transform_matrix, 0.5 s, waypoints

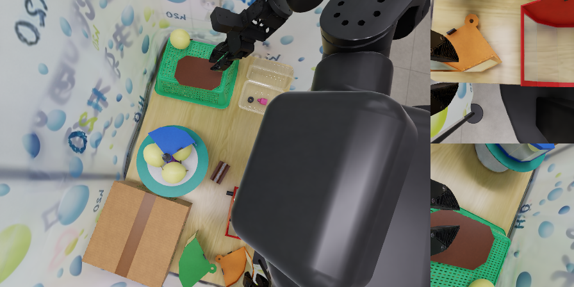R 253 -350 269, 52 25 -82, 43 -90 0, 21. L -59 319 108, 12 -4 -99, -99 -3 -12, 29. Camera 156 19 973, 4 -15 -99, -97 -25 0
right matrix: 0.739 0.427 0.520 0.253 0.349 -0.904 0.246 -0.350 0.576 0.000 -0.818 0.269; gripper: 0.021
left matrix: 0.021 -0.992 0.122 -0.059 -0.999 -0.027 -0.044 0.319 0.047 -0.121 -0.992 0.108; gripper: 0.029

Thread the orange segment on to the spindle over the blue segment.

right matrix: 0.737 0.432 0.519 0.253 0.349 -0.902 0.255 -0.350 0.578 -0.007 -0.816 0.268; gripper: 0.022
left matrix: 0.019 -0.991 0.130 -0.056 -0.999 -0.025 -0.043 0.320 0.046 -0.129 -0.991 0.099; gripper: 0.000
